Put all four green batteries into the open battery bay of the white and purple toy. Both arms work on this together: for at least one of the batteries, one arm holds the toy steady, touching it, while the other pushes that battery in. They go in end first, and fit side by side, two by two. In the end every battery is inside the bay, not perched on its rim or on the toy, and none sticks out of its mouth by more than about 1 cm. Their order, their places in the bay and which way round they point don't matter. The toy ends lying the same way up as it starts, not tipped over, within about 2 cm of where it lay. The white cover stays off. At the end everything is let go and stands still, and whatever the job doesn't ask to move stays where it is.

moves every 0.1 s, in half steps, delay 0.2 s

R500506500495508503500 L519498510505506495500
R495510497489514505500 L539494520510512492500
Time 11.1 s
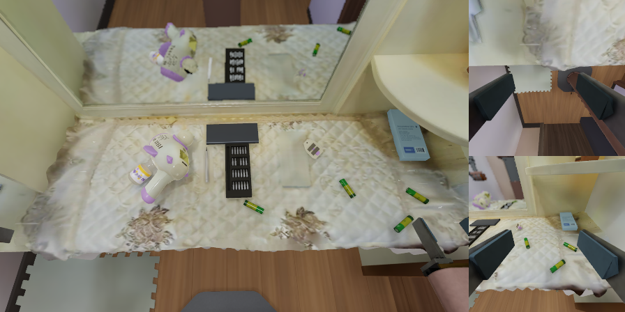C564 R586611271498534594600504500078e599589119 L384615266500600498600500499078e389601212

R493518495479528509491 L574492537516522482500
R491524496472540514491 L602488551523530474500
R489528496467550518488 L618486560528534471500e509502496
R487528497463554519490 L624484560530536471500e494504493
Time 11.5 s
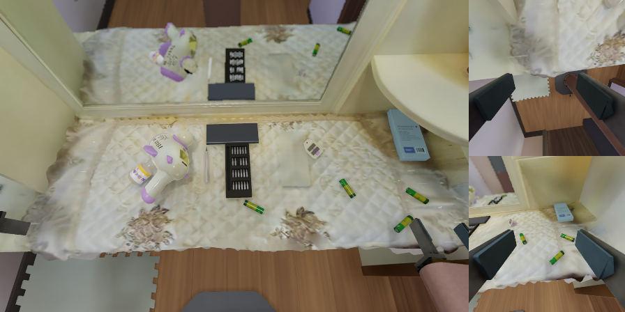C564 R585616270510545589599507485072e581593123 L394615272509599506599491488078e392601212

R485528497464554520488e419530615 L624486558530540471500
R485526499465552516490e490550627 L624486560530538471500
R488524501464548514488 L619486557526534472500e486500501
R486524501462548515490 L614486552524534472500e471498507
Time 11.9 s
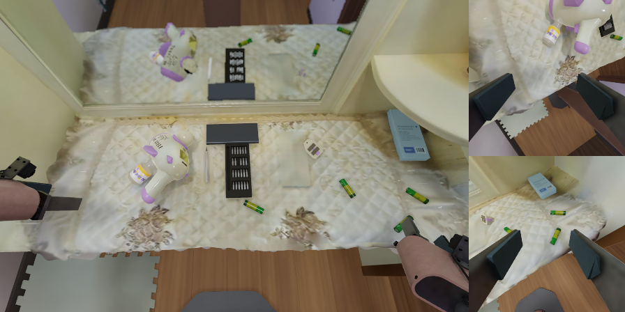C564 R584623269533569565583511446057e549597142 L419612285534592522588478458078e393601211

R489534505468544513490e503522633 L580490537518526482500
R494540512476534512493e512514606 L555492525513516487500
R507538511487516505500 L529494512506508492500e469496507
R513532511496504501500 L511496504e457496508
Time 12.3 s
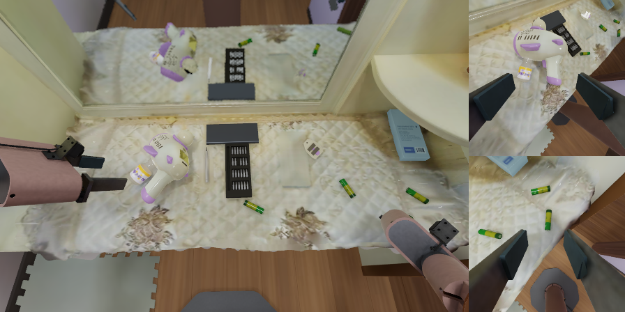C564 R582631269542585533560502420043e549603168 L438610295553580527573473437078e390601211

R507520505e534512507
R502508498e530510506
L504496499
L504496499
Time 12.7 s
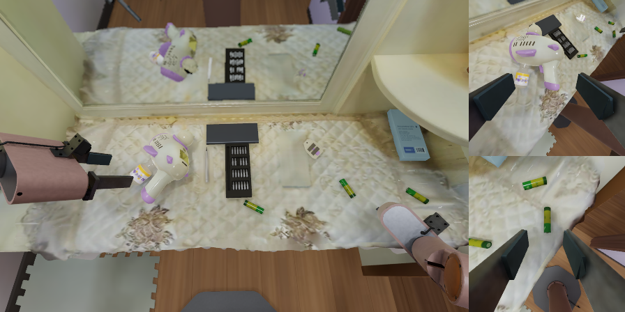C564 R585636271542586529556500417042e553605174 L441610296555579527571472435078e386601212

R495498497 L502496500
R495498497
hold
hold
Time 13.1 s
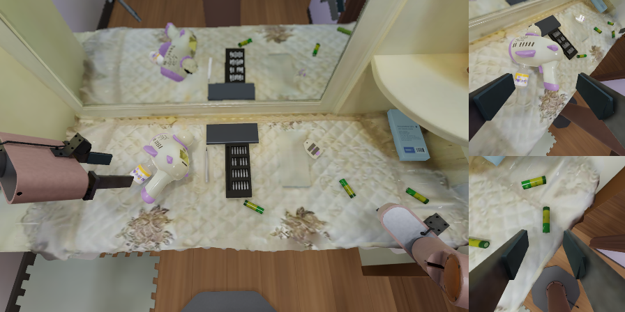C564 R585636271542586528556499417042e555605174 L441610296555579527571472435078e386601212

hold
R505514503500500500494 L508518492500502500493
R510526508500500500494 L517536486500504500493
R514534509498500500492e557516506 L528560479500504500484
R516536509498500500494e572518508 L536576478500506500486e481516461
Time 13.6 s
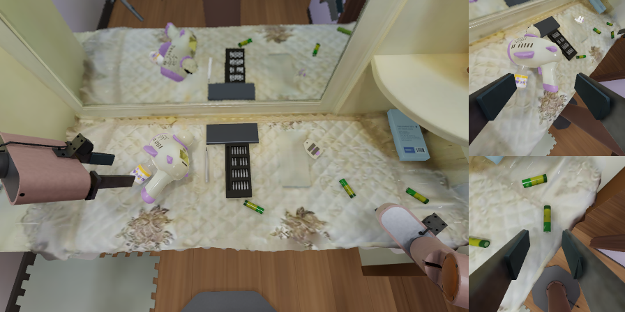C564 R584637272542586529556500417038e556606174 L442611295556578527570472434074e386601211

R519530510 L538570487498504500493e478508476
R516526509 L533562499
R512524508e548508506 L530548506
R510520506e557510508 L526538508
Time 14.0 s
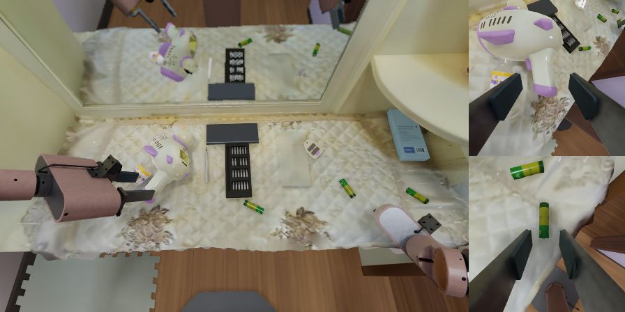C564 R588645273542587527557499418033e566608175 L449625293556579525568472432059e384604205

R509510504500498498468 L515522505500502500465e489498507
R504502501500500498468 L504506501500502500465e483496508
R500502500500500500487 L500502500500500502484
R500502500500500500489 L498500502500500500490
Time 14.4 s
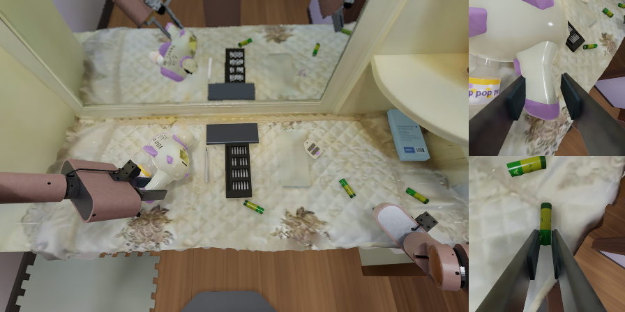C564 R589647274542586528557499418013e572609176 L454632293557579524568472432036e385604204

R500502500500500500489 L498500500500500500490
R500500500500500500489 L500500500500500500490
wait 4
R500482500
R500462500
R489436505498488500490
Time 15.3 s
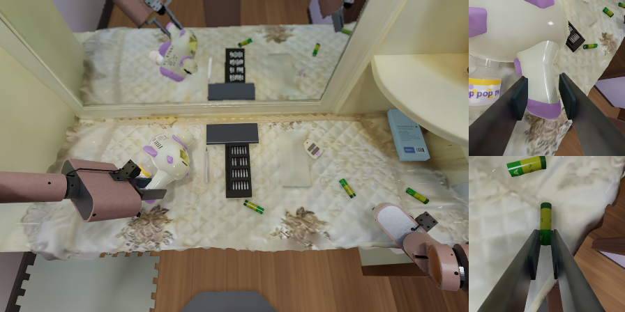C564 R589647274542586528557499418013e572609177 L454632294557579524568472432034e384604205

R474414514498476498490e530500544
R446434526495448495490e547502543
R426460535490422492490
R414476536488416492490
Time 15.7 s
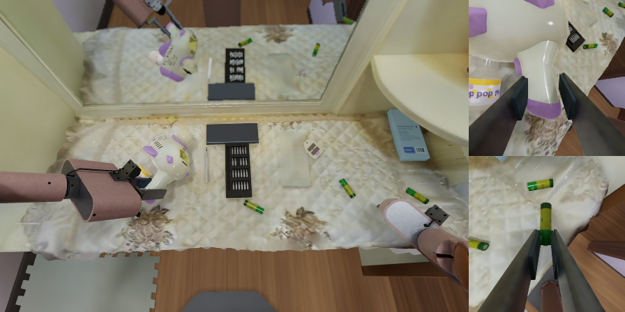C564 R585635275538587531568496427013e575609182 L454632294557579524568472432034e384604205

R414476538488416492490
R414478536492416490490
R414478538495416489490
R414478536499416486490
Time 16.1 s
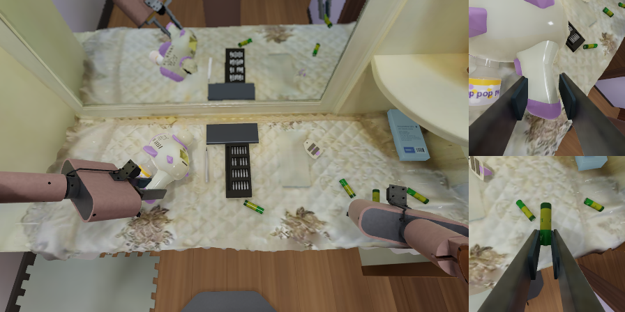C564 R567630282521589541597486481013e583609190 L454632294557579524568472432034e384604205

R414476538503416485490
R412478536509416484490
R414478536511416485490
R414480536514418482490
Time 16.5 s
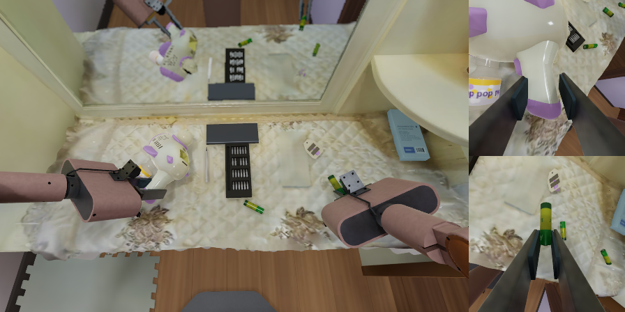C564 R549626289501588548587476542013e590606200 L454632294557579524568472432034e384604205

R414478538518418482490
R414478536524418480490
R414478538527422482490
R414480536531424481490
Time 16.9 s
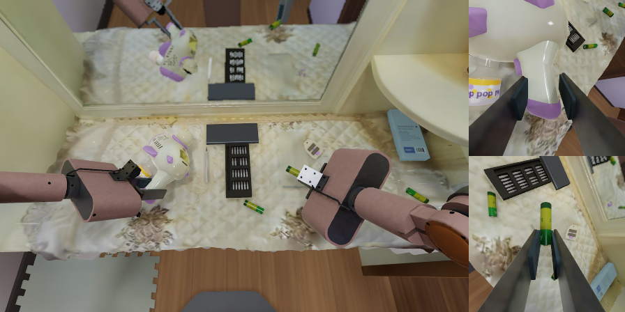C564 R530622296481583553542459581013e596602210 L454632294557579524568472432034e384604205

R414478536534424480490
R415480533538426479490
R416480535541428481490
R410492530535434482490
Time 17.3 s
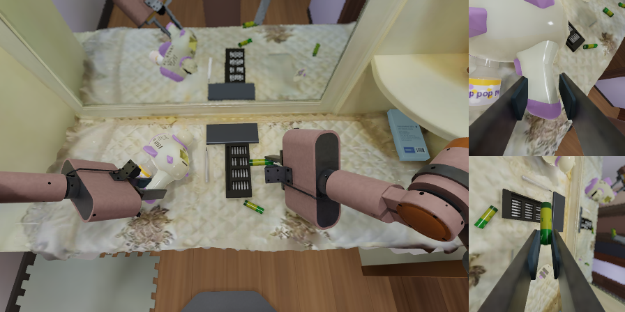C564 R512617304461574554487437576013e601596220 L454632294557579524568472432034e384604205

R406502527531440485490
R413522513519466492490e459492526
R426542500505492497490e443510503
R441532491
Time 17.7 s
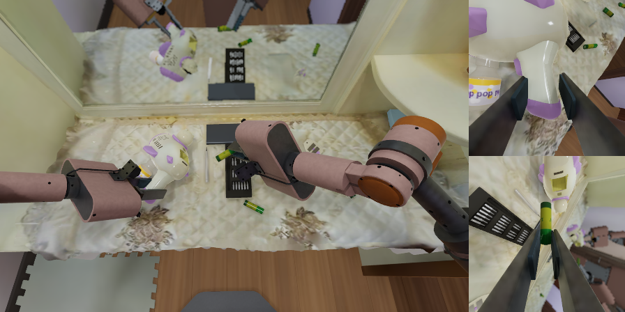C564 R494616310445566551450425544013e601590230 L454632294557579524568472432034e384604205

R458522485
R477508491
R493502495
hold
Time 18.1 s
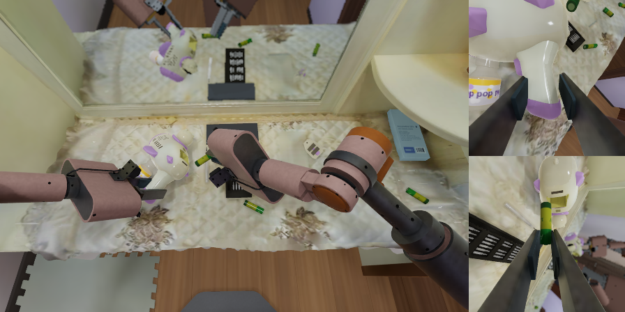C564 R484621309445566551448425541013e593592230 L454632294557579524568472432034e384604205

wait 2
R494500508
R489504513
R484506518
R480506521
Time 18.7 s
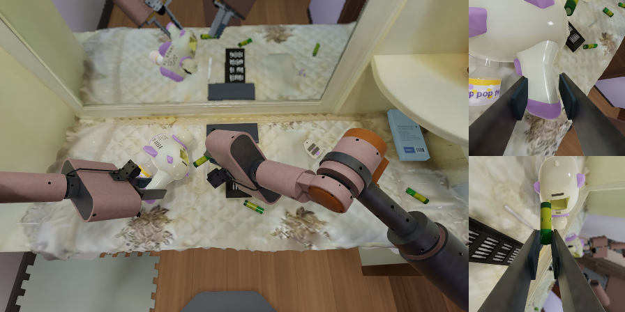C564 R483622309445566550448425542013e591592230 L454632294557579524568472432034e384604205

R478506521
R477508517
R475512506
R473514498
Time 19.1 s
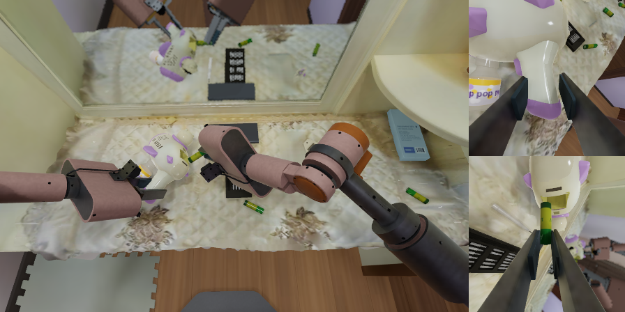C564 R479624313445567551448425542013e587591232 L454632294557579524568472432034e384604205

R472516494
R474518494
R475516491
R477512491
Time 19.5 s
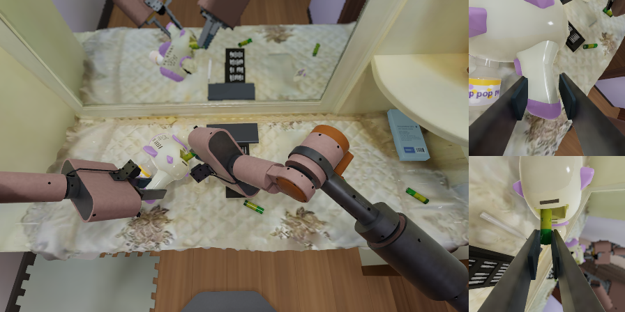C564 R474627314445566551448425542013e583591233 L454632293557579524568472432034e384604205

R487506495
R496502499
hold
hold
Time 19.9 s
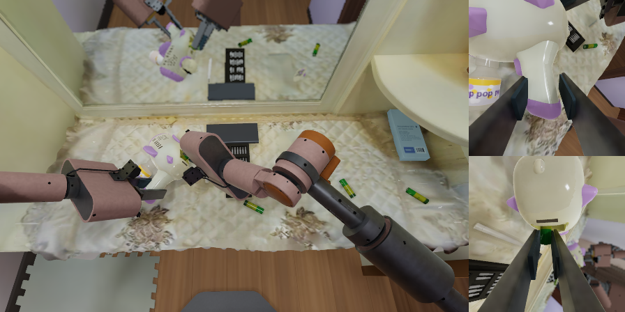C564 R470628313445566551448425541013e580591232 L454632293557579524568472432034e384604205

hold
R500500500500500500514
R500500500500500500510
hold
hold
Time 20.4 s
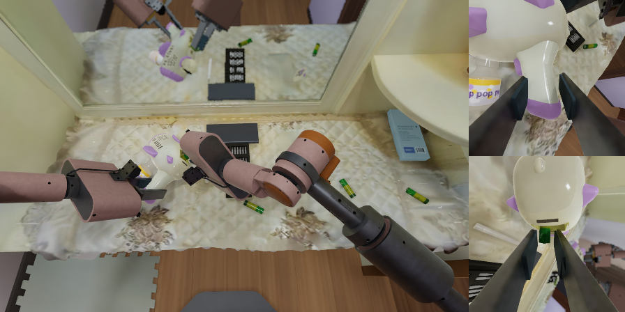C564 R470628313445566551448425541022e580591232 L454632293557579524568472432034e384604205

hold
hold
hold
R516492507
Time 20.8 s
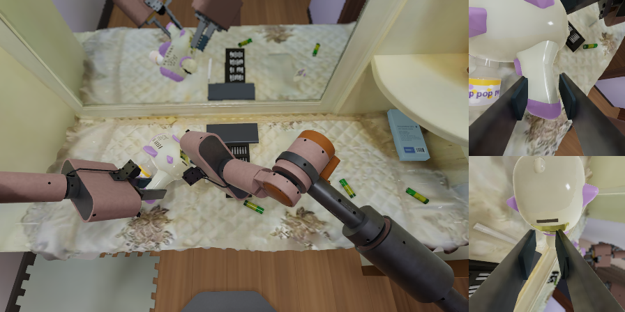C564 R470628313445566551448425541023e580591232 L454632293557579524568472432034e384604205

R531484511
R567472514498504502500
R590458510497506503500
R613474493483532514500
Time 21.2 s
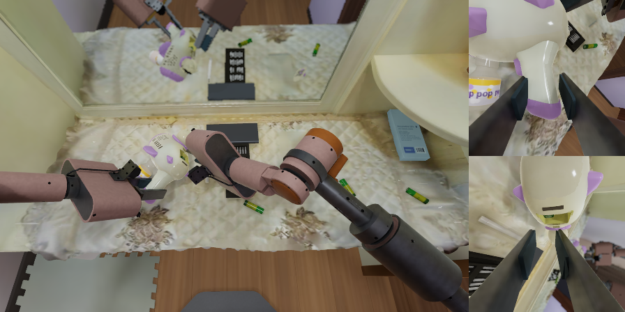C564 R475627314445566550449425542023e584591231 L454632293557579524568472432034e384604205

R623494474471558525500
R627510461465568528500
R622512458464572531500
R621512456464572531505
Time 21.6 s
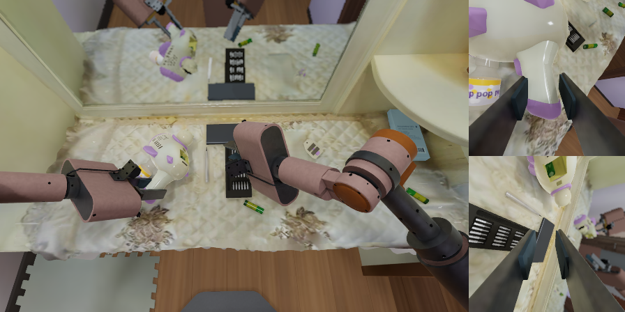C564 R497622311451568555475428565023e595595223 L454632293557579524568472432034e384604205

R621512456464572531505
R620512459464572531500
R622514458462572531500
R622514458462572531505
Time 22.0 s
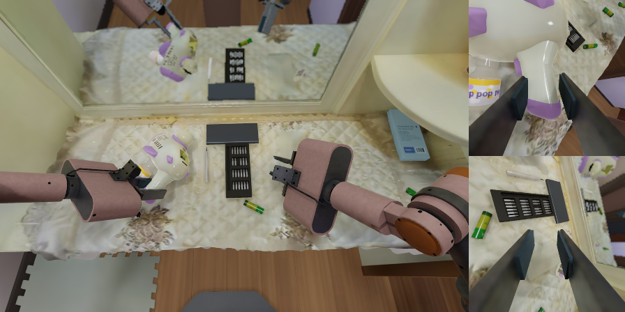C564 R521625302466574558531450581028e599603206 L454632293557579524568472432034e384604205

R621512456462572531505
R622514458465566528500
R620518461471560527500
R609528467481538517500
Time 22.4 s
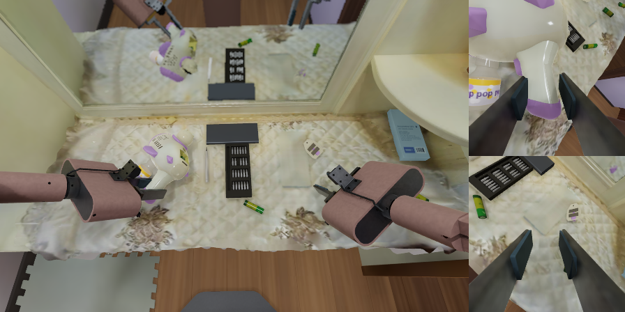C564 R546628294477583551578484561032e599606194 L454632293557579524568472432034e384604205

R603538475491516506500
R560540495497506503500
R519542510
R497526507
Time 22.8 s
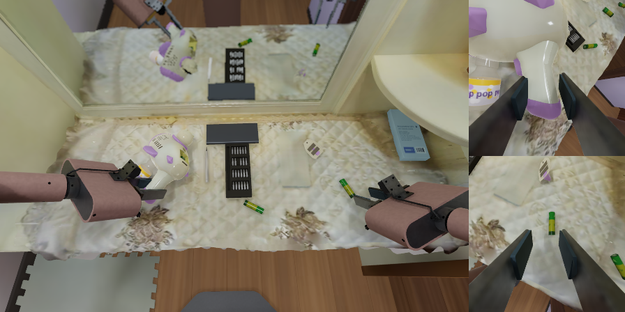C564 R567633288480586547591498542032e603607185 L454632293557579524568472432034e384604205

R498510500
hold
hold
R497512507
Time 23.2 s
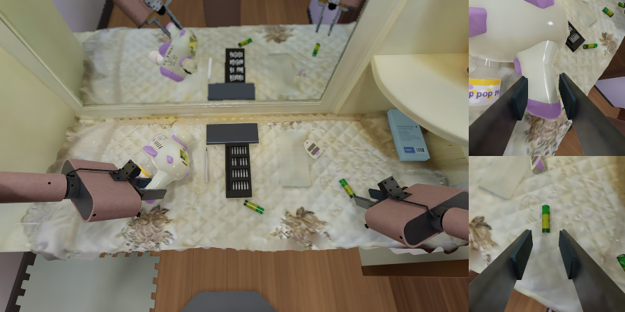C564 R568638289479586546591500541032e604607183 L454632293557579524568472432034e384604205

R494524512
R491534514
R489538517500498500500
R491534514
R492528512
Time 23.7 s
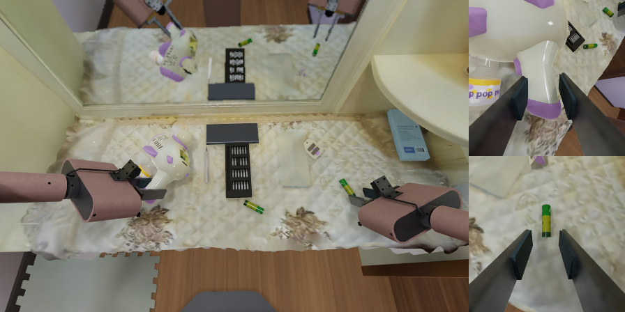C564 R567643292479586546591499542032e603607183 L454632293557579524568472432034e384604205

R495514507500500500468
R498504502500500500468
R500502498500500500487
R500502500500500500489
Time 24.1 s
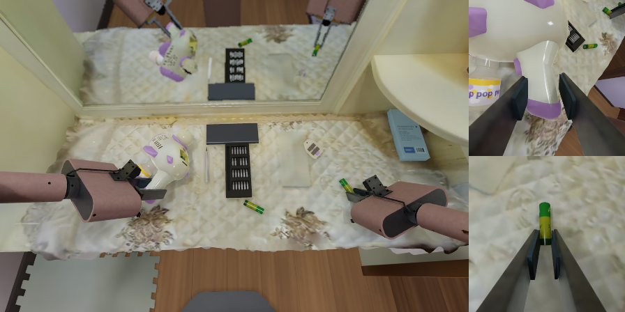C564 R566647294480586547591499542013e602607183 L454632293557579524568472432034e384604205

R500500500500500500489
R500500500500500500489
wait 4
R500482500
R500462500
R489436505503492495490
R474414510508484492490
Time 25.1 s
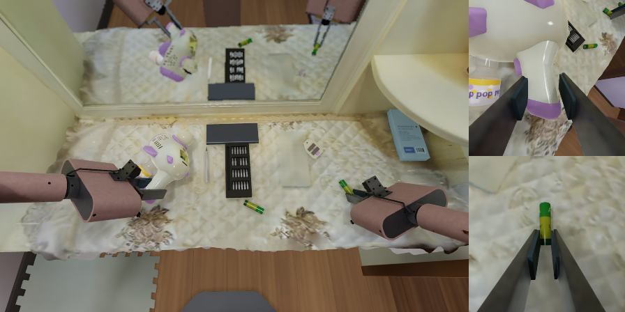C564 R566646293479587545591499542013e602607184 L454632293557579524568472432034e384604205

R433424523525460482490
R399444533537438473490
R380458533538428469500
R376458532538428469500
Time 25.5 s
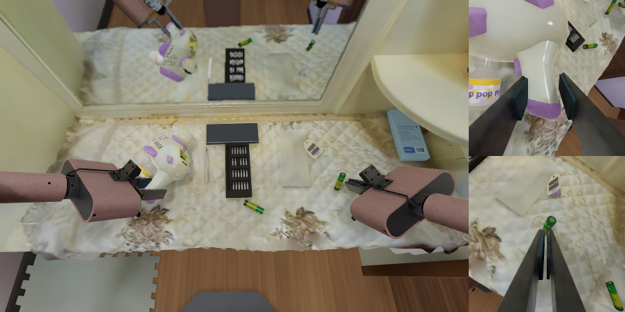C564 R557632296478583551579485560001e602606191 L454632293557579524568472432034e384604205

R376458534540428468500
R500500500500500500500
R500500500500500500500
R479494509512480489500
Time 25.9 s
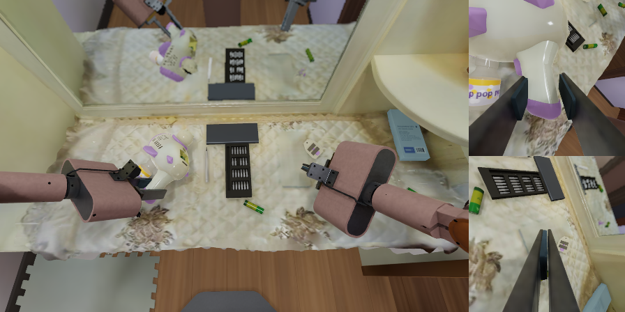C564 R535624302468575558542456580000e603604200 L454632293557579524568472432034e384604205

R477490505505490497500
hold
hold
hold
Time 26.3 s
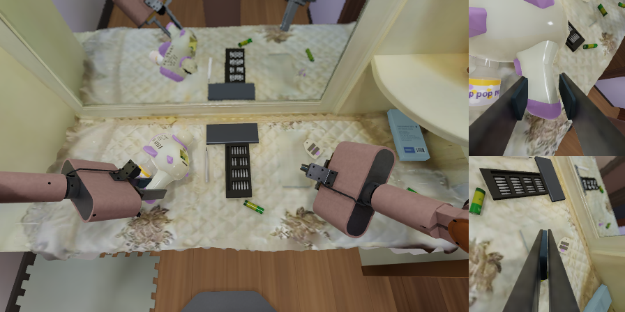C564 R534624302467575558537454581000e604604201 L454632293557579524568472432034e384604205

hold
R505502497499512504514
R509504494495522507506
R516506488491540514500
R523508485488558519500
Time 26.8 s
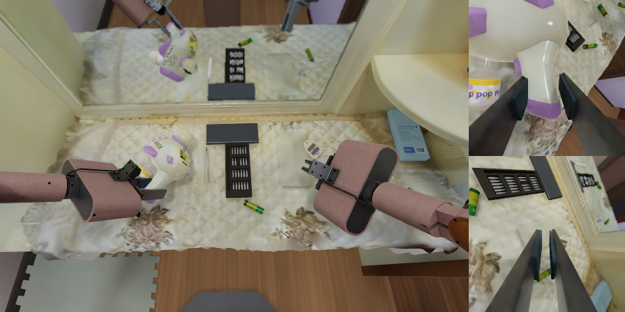C564 R535624303470575559543455578008e602604200 L454632293557579524568472432034e384604205

R527512482486568522513
R526512478485572524513
R527512475485574524511
R528512477485576524507
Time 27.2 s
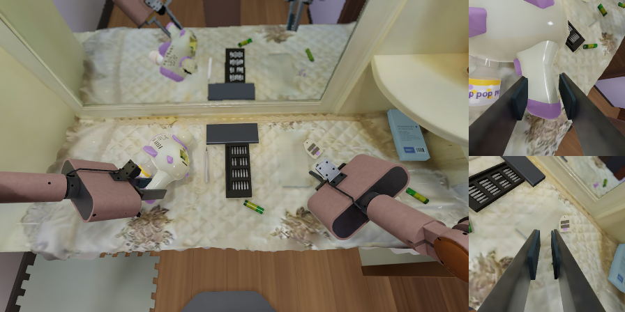C564 R540626300486577562579471554015e590608193 L454632293557579524568472432034e384604205

R528514477483574526510
R530514477483572526508
R547526479488554519505e485498499
R560538482492538512500e532504495
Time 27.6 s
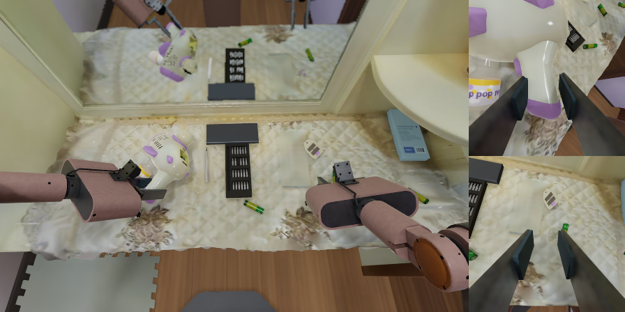C564 R547628296504583556600492505030e573608188 L454632293557579524568472432034e384604205

R547542500495518503500
R522540514
R507522511
R500508502e513502503
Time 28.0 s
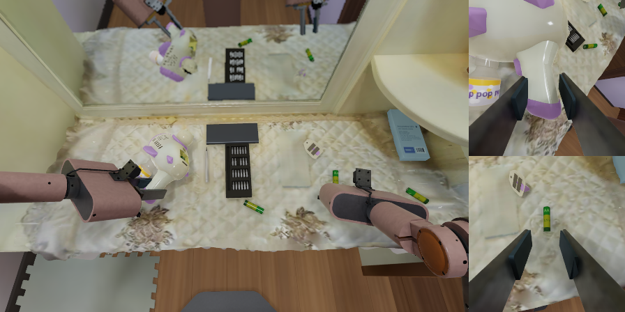C564 R556636294510586550598499481034e574608187 L454632293557579524568472432034e384604205

Re513500501
hold
hold
hold
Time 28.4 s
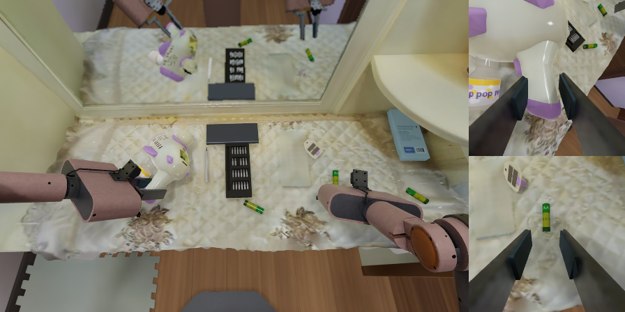C564 R556638294510587549598499482034e575609187 L454632293557579524568472432034e384604205

R502510508
R504522516500498500500
R506532519
R507536521e525500509
R504532518e525500511
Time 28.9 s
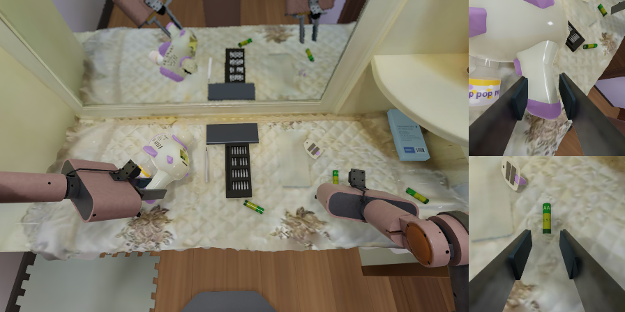C564 R557641296510587549598499482034e576609188 L454632293557579524568472432034e384604205

R504526516
R502514508500498500467
R500504502500498500467
R502502500500500500486
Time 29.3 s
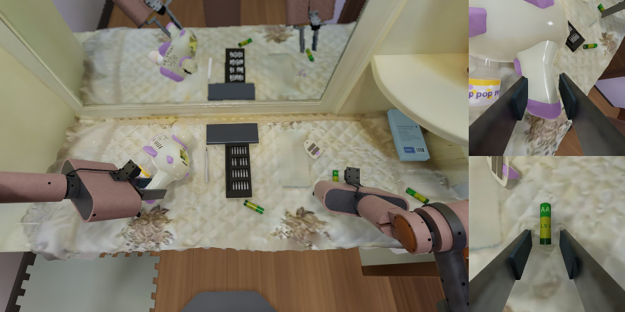C564 R557647299510587549598499482024e579609190 L454632293557579524568472432034e384604205

R500500500500500500489
R500500500500500500489
R500500500500500500489
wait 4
R500480500
R500458500
R487430505503486495490
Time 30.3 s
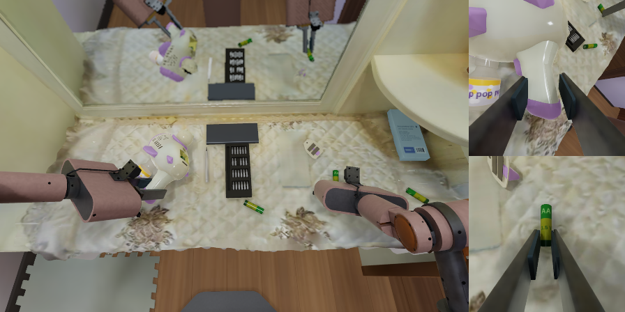C564 R558647299509587549599499483013e580608190 L454632293557579524568472432034e384604205

R472412510504470491490
R442428517507442484490
R421454522507422478490
R414468519508416474490
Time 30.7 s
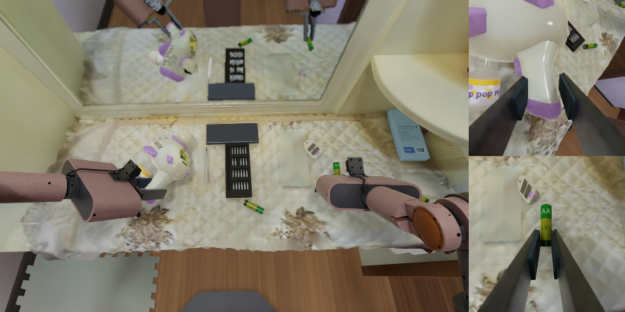C564 R553634300505586551600494501013e581607196 L454632293557579524568472432034e384604205

R415468521512414473490
R417470521517416474490
R417470521519416473490
R415470521522418472490
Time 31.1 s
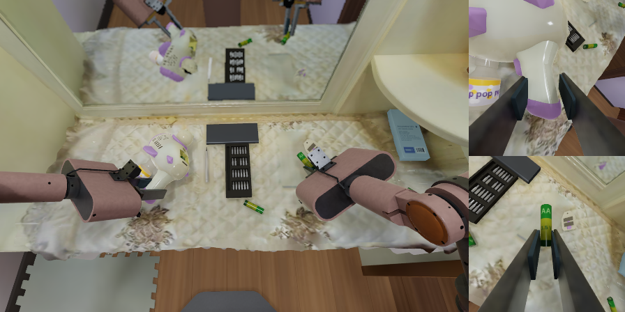C564 R535626304487582555577473558013e588604206 L454632293557579524568472432034e384604205

R415468523527420473490
R415470521531420473490
R414470519535420472490
R414470519539424473490
